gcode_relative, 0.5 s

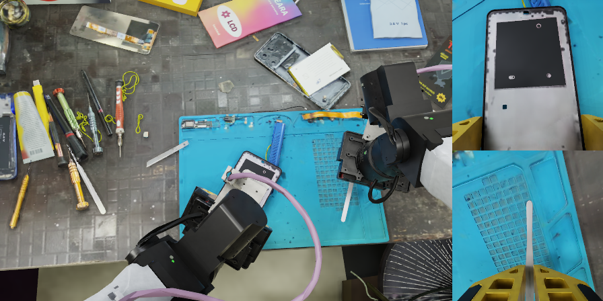R 277 -203 61, 18 1 -98, -30 -95 -6, 6. L 226 -5 33, 49 -32 -81, -57 -82 -2, 73. Camera 99 15 699, 33 -2 -94, -7 -100 0

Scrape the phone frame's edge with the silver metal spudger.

T1 G91 G1 X-7.5 Y51.0 Z-1.6 A2.1 B-7.1 C-13.6 S0.0
T2 G91 G1 X-0.1 Y0.2 Z1.0 A0.0 B0.2 C0.1 S32.0
